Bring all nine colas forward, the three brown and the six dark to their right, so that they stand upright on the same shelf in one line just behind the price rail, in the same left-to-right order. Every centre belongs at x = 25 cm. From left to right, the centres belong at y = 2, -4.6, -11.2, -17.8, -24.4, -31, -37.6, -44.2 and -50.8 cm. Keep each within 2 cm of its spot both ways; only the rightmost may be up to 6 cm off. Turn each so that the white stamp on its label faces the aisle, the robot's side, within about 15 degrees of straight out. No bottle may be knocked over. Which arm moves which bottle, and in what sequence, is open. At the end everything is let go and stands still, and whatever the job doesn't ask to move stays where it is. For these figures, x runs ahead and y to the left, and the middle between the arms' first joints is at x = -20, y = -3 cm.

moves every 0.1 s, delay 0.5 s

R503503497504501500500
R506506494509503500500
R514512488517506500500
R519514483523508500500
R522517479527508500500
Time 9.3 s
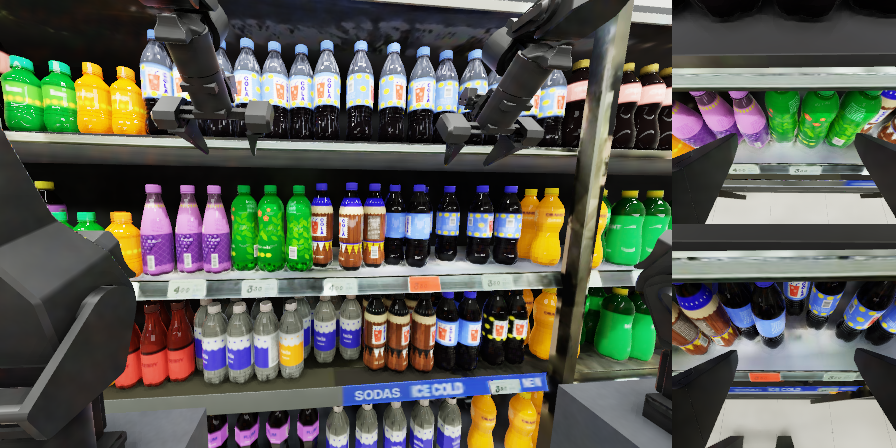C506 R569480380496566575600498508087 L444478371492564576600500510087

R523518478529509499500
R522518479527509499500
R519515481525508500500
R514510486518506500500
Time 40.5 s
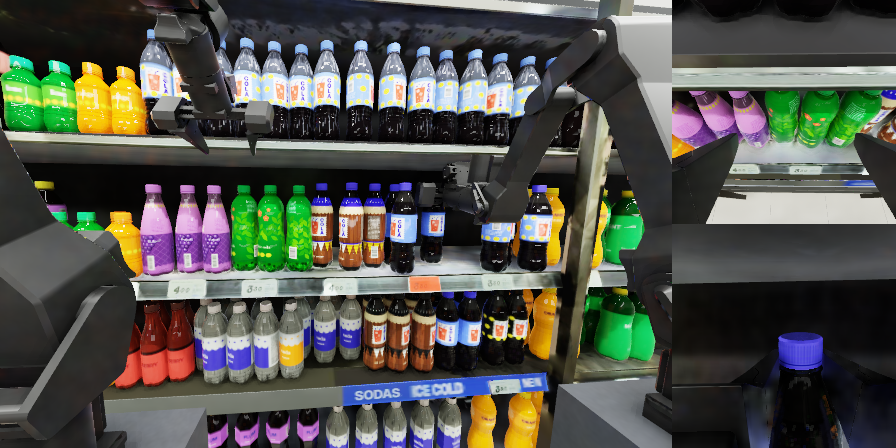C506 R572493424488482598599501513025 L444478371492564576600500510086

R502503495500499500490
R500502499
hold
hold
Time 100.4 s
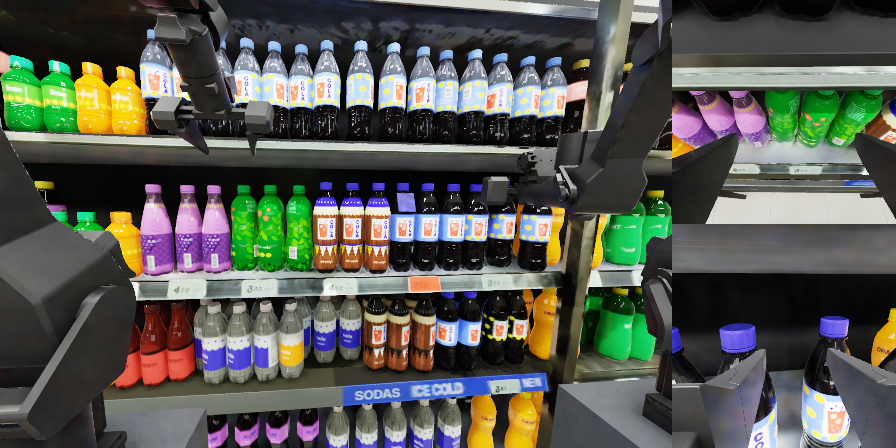C506 R607493402505493600600500495045 L444478371492564576600500510086

hold
hold
hold
R502499512
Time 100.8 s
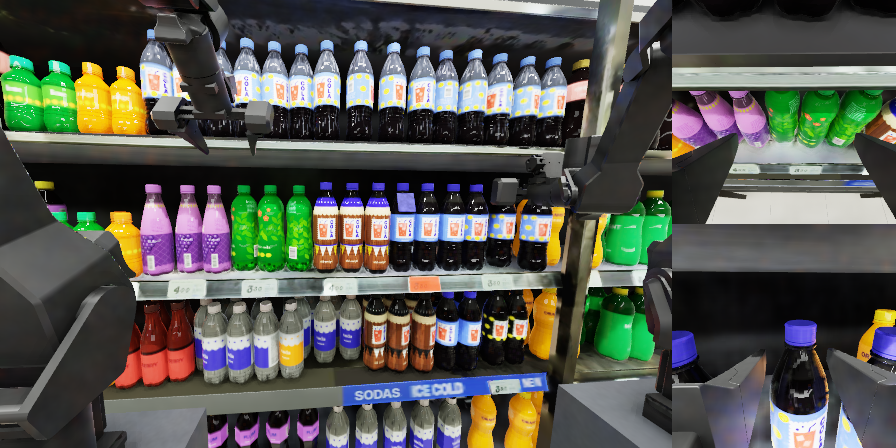C506 R616493408508493599600501492045 L444478371492564576600500510086

R503500523
R502499526500498500500
R501499522
R500499513500498500473
R500500506500499500473
R500500501500500500485
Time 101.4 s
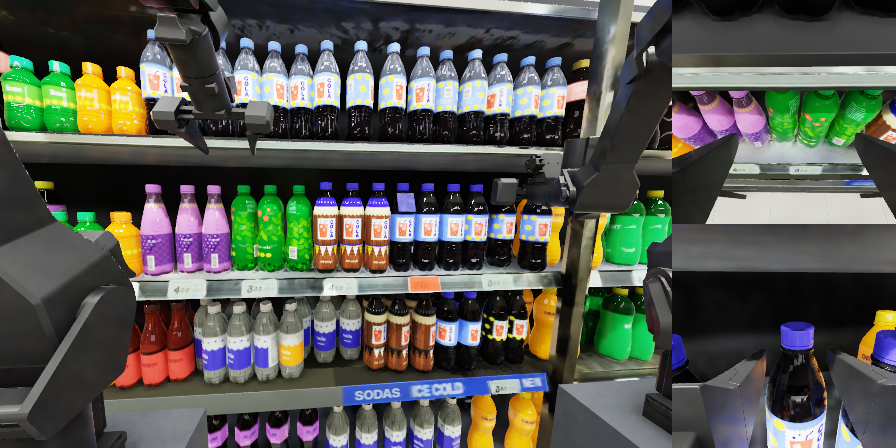C506 R617493411507493599600501493045 L444478371492564576600500510086

R500501500500500500493
R501501500500500500493
R500501500500500500493
hold
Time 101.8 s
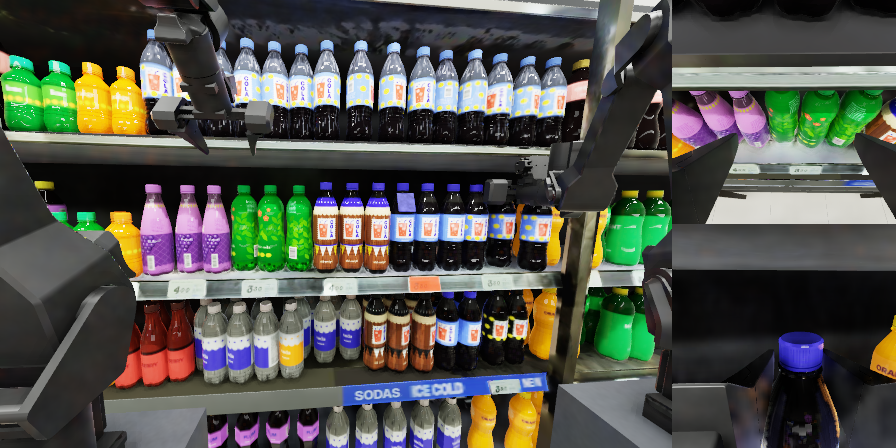C506 R617493418505493600600501495029 L444478371492564576600500510086

R501496500
R500492500501500500490
R496493496502504500490
R492496491502507501490
R487497486501512501504
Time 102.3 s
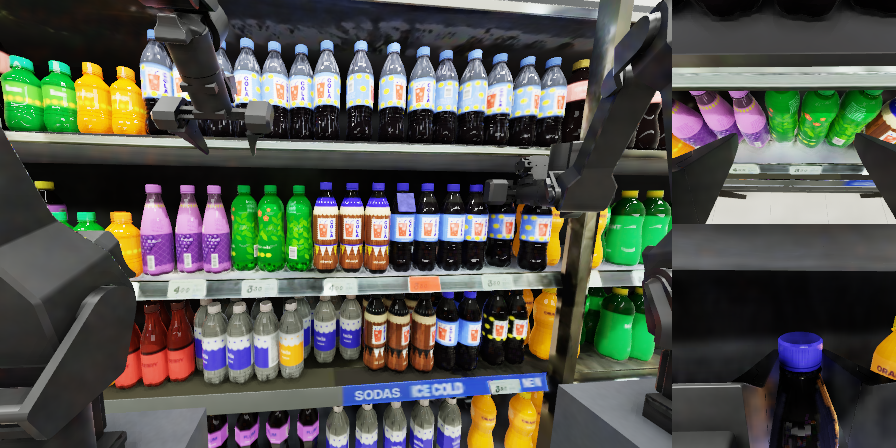C506 R617493418505493600600501495026 L444478371492564576600500510086

R483496483501515501500
R486497486501513500500
R491497490502509500490
R496500495501505500490
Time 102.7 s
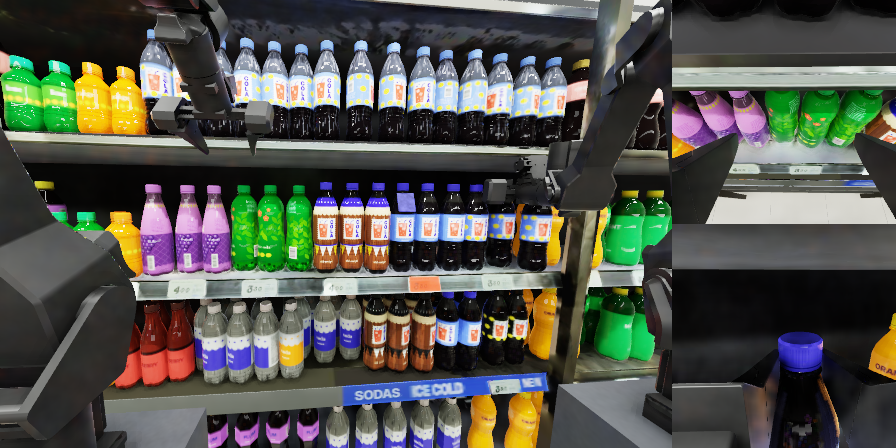C506 R616493417508493599600501492025 L444478371492564576600500510086

R498504498499502500490
R500501499500500500504
hold
hold
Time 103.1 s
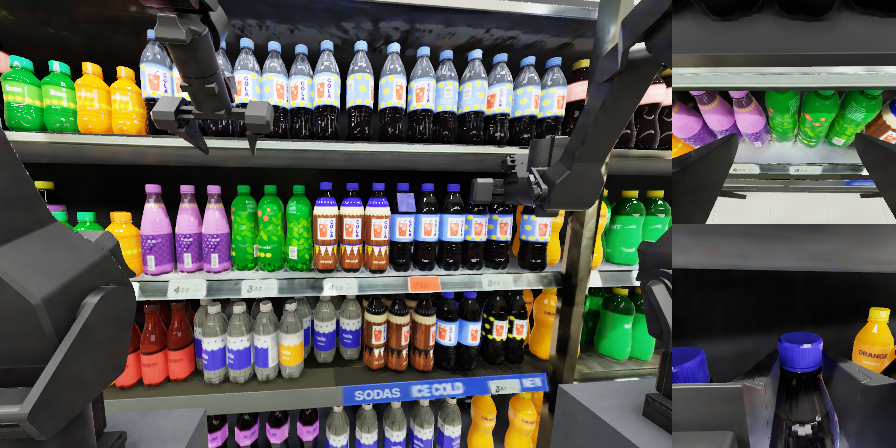C506 R611493412525494597597501475025 L444478371492564576600500510086

R500500500500500500490
hold
R499500500500500500522
R500500500500500500522
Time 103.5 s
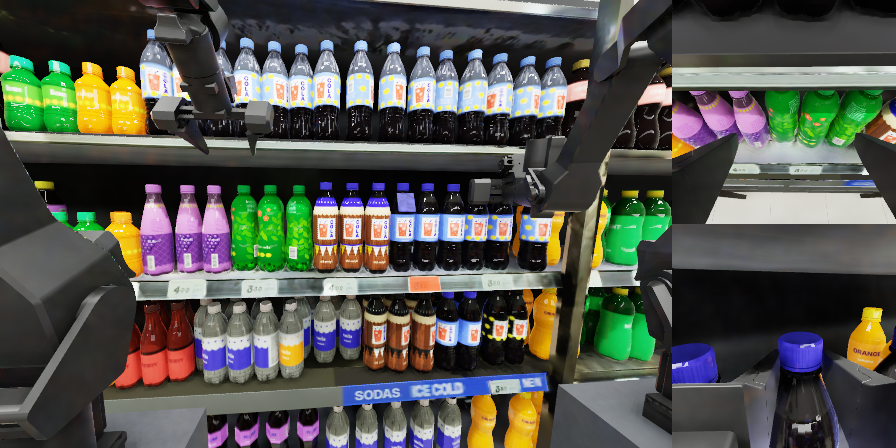C506 R610493411528493596596501472025 L444478371492564576600500510086

R500500493500500500516
R499500486
R495501473
R491501464
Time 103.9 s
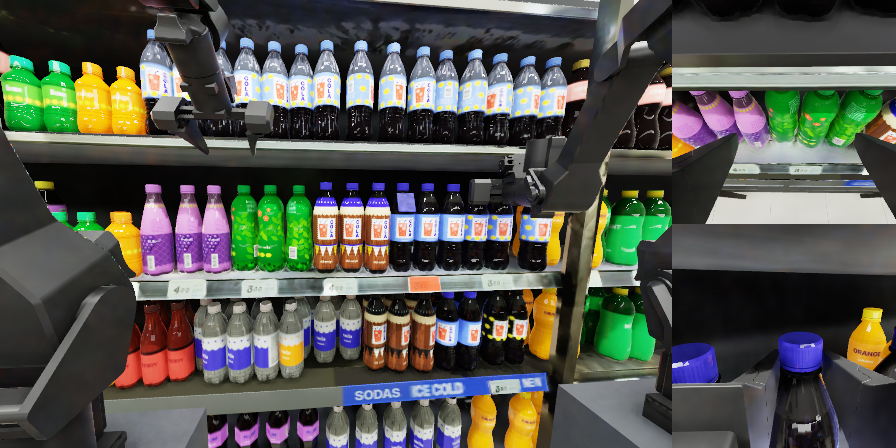C506 R610493411528493596596501472028 L444478371492564576600500510086

R490502463
R489501467
R491500476
R494501483
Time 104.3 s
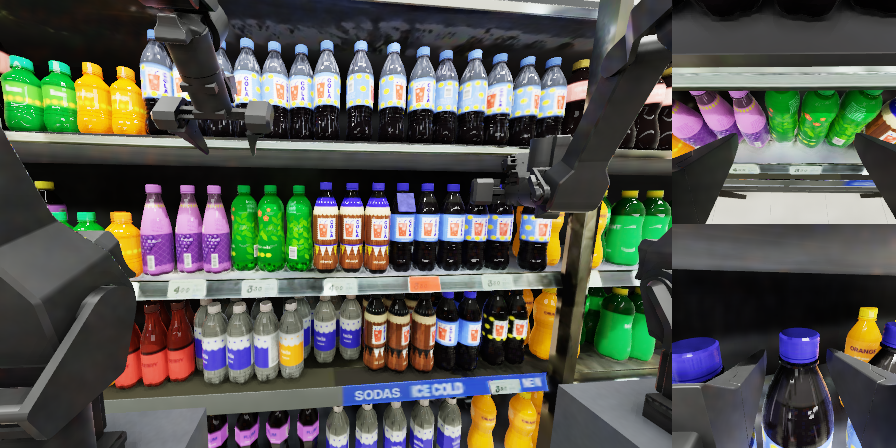C506 R609493407528493596596501472045 L444478371492564576600500510086

R498500491
R500500497
hold
hold
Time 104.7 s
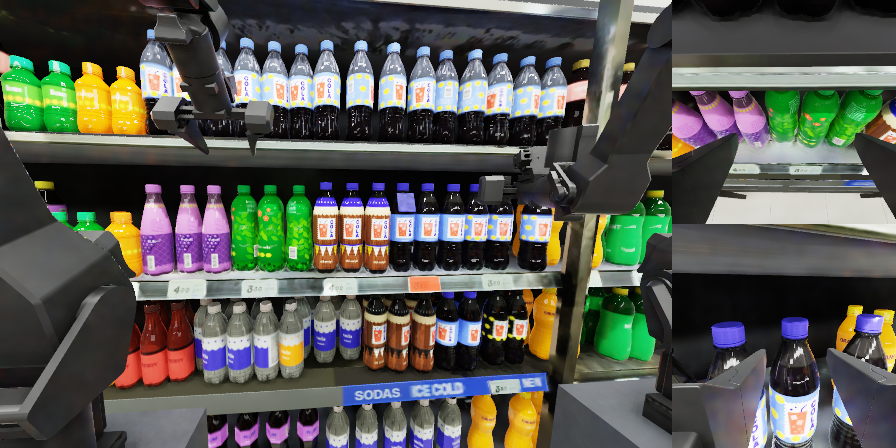C506 R605493393527492596596501473045 L444478371492564576600500510086

hold
hold
hold
hold
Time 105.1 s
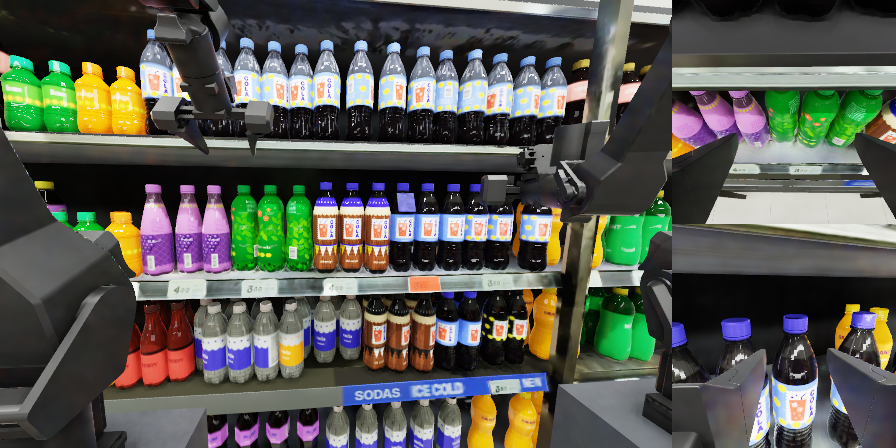C506 R604493390527493596596501473045 L444478371492564576600500510086

hold
hold
hold
hold
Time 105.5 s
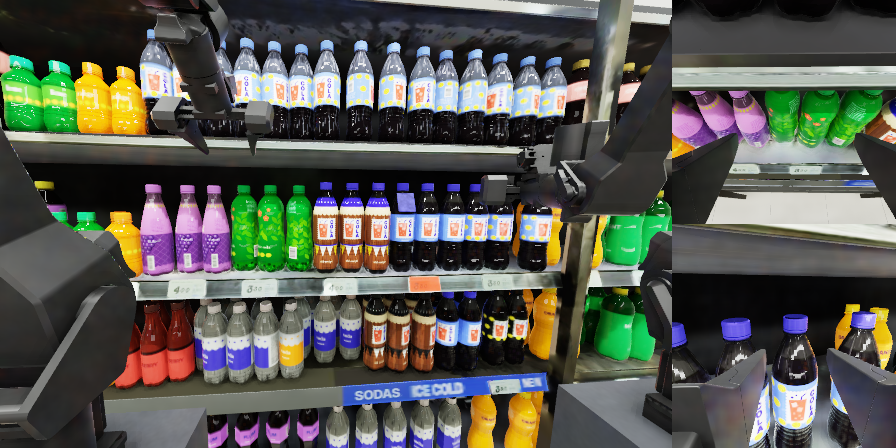C506 R604493390527493596596501473045 L444478371492564576600500510086

hold
hold
hold
hold
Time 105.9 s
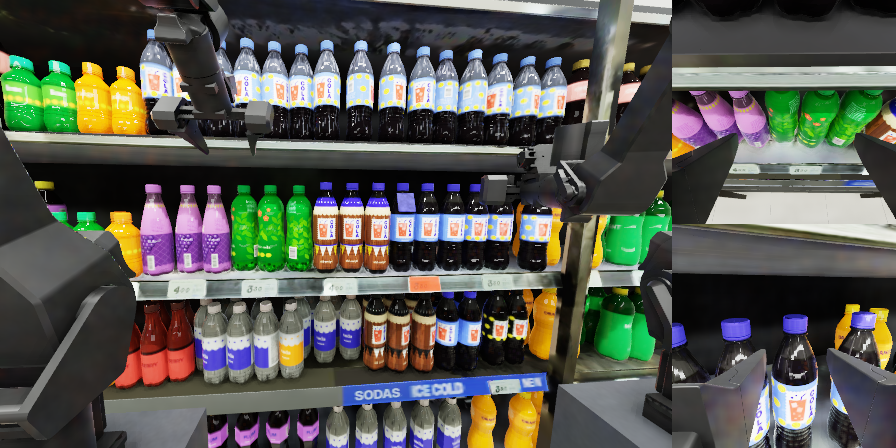C506 R604493390527493596596501473045 L444478371492564576600500510086

done
